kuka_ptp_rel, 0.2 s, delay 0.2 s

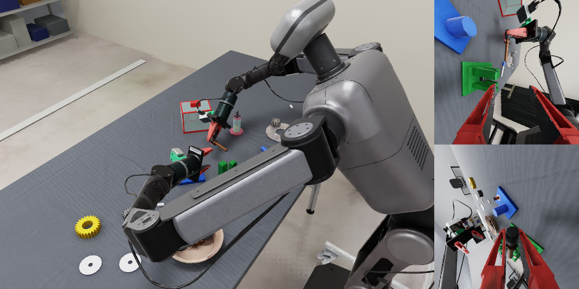R joints 19 145 -87 22 -39 46, 446 -60 97, -3 79 -62, -20 -61 -77, 19. L joints -13 124 -65 -51 27 -5, 350 107 163, -2 -94 -33, -1 -33 94, 52. Camera -140 808 906, 42 -66 -63, -84 -54 0

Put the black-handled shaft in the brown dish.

R: PTP_REL {A1 1.53, A2 2.16, A3 0.93, A4 -0.32, A5 -1.30, A6 0.86}
R: GRIP(0.0)
L: GRIP(52.2)
